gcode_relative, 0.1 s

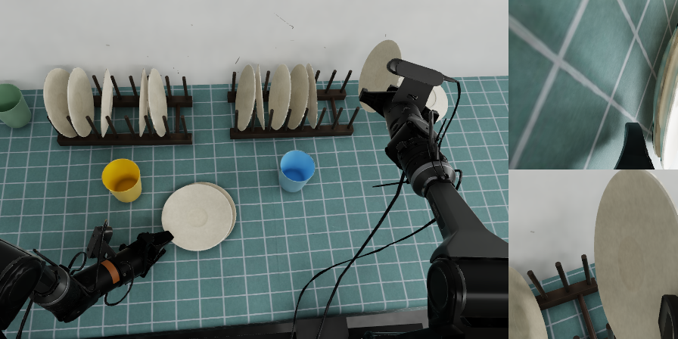R 466 -375 241, 81 -25 -53, -33 -94 -6, 3. L 239 92 36, 54 -65 -53, 35 -41 84, 42. Camera -1 -6 910, 42 -11 -90, -7 -99 9

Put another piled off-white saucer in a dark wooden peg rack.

T1 G91 G1 X6.1 Y6.9 Z2.0 A-2.1 B0.4 C1.0 S0.0
T2 G91 G1 X2.1 Y-2.7 Z0.5 A0.0 B0.0 C0.0 S42.9
